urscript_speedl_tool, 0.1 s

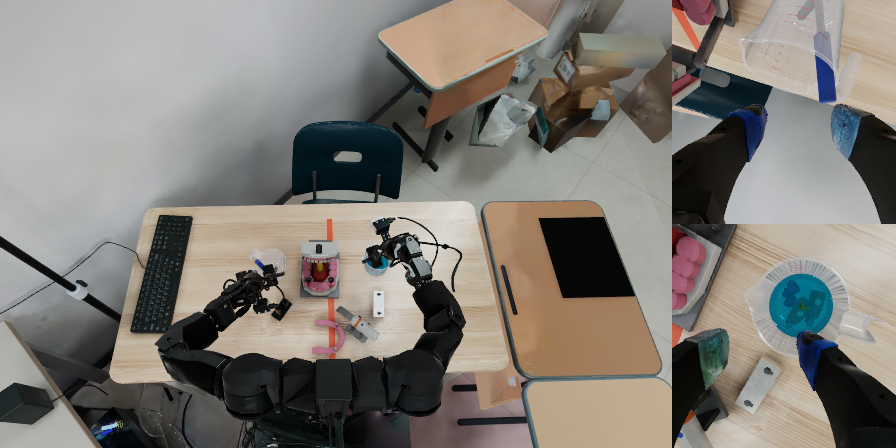R 138 1138 531, -28 90 33, 88 11 46, 42. L -202 1154 477, 11 76 64, -95 26 -15, 42. Camera 1295, 1 87 49, 100 -1 0

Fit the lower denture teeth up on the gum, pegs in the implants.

speedl(in_tool([-0.014, -0.129, -0.026, 0.46, -0.10, 0.46]), a=5) # right
rq_move(137) # right
speedl(in_tool([0.076, -0.032, -0.013, 0.04, -0.02, -0.53]), a=5) # left
rq_move(135) # left
